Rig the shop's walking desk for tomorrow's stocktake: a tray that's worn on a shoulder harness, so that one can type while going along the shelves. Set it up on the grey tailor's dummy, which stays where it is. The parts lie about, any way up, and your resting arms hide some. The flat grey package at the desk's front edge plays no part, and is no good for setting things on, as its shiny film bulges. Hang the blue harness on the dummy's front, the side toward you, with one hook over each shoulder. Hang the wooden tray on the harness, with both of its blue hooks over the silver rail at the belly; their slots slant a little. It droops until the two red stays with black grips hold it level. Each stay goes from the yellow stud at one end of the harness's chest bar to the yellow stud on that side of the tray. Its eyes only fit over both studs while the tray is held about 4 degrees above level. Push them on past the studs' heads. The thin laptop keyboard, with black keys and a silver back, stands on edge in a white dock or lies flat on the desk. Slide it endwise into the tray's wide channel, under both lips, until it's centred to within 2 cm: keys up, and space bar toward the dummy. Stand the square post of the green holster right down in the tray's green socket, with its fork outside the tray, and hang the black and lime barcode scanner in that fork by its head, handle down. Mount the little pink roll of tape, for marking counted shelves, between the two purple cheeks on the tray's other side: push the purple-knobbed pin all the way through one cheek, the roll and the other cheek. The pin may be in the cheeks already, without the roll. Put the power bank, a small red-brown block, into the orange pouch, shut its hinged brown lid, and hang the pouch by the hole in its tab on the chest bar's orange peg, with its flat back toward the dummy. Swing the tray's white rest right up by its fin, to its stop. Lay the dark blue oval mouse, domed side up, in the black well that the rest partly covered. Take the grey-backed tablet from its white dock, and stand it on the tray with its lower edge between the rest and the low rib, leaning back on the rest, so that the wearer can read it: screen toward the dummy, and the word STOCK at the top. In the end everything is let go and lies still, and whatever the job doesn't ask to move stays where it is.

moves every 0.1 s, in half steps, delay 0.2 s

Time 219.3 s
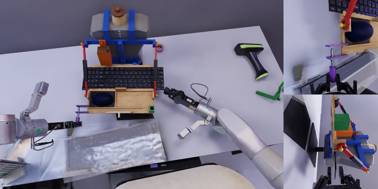C567 R523686332414499551500400499018e614654234 L435687294550582528586449498013e384608203

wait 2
L500498502
hold
L500498508
L499498514
L500498510
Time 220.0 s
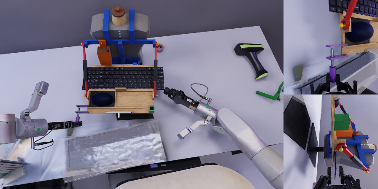C567 R523686332414499551500400499018e614654234 L435687294549583527586449498013e384608204

L500498510
L501498513
L500498510
L500498510
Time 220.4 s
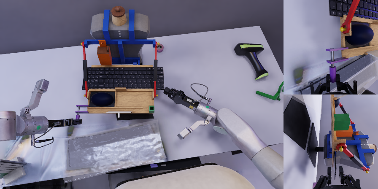C567 R523686332414499551500400499018e614654234 L435686296549583527586449498013e384609206

L501498513
L500498510
L499498504
hold
